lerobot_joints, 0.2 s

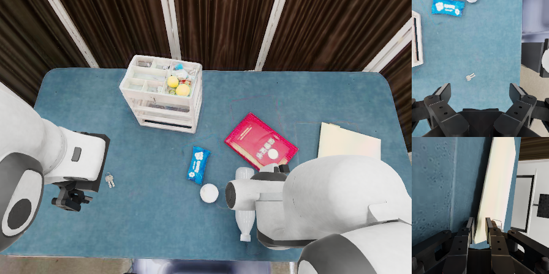R joints 10 28 3 -143 -84 117 34, 405 -338 28, 18 -85 -49, 11 -48 87, 18. L joints 1 -41 -1 -152 -1 112 46, 335 249 331, 2 0 -100, -100 0 -2, 85. Camera 237 -5 864, 37 3 -93, 9 -100 0
{"right_j1.pos": 10.2, "right_j2.pos": 27.7, "right_j3.pos": 3.1, "right_j4.pos": -143.1, "right_j5.pos": -84.1, "right_j6.pos": 117.1, "right_j7.pos": 34.2, "right_grip.pos": 21, "left_j1.pos": 1.0, "left_j2.pos": -41.2, "left_j3.pos": -0.9, "left_j4.pos": -152.2, "left_j5.pos": -0.8, "left_j6.pos": 112.2, "left_j7.pos": 45.6, "left_grip.pos": 100}

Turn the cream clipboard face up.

{"right_j1.pos": 11.9, "right_j2.pos": 27.0, "right_j3.pos": 4.4, "right_j4.pos": -143.4, "right_j5.pos": -81.6, "right_j6.pos": 115.0, "right_j7.pos": 34.4, "right_grip.pos": 29, "left_j1.pos": 1.0, "left_j2.pos": -41.2, "left_j3.pos": -0.9, "left_j4.pos": -152.2, "left_j5.pos": -0.8, "left_j6.pos": 112.2, "left_j7.pos": 45.6, "left_grip.pos": 100}
